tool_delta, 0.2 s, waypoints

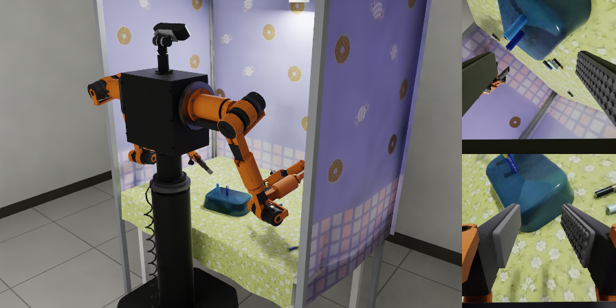R 138 799 1700, -54 65 53, 83 30 48, 38. L -111 802 1939, 66 50 -56, 20 60 78, 71. Camera 938, 0 34 94, 100 0 0

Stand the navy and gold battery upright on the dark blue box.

R482518464492488515502 L499501498500499500502
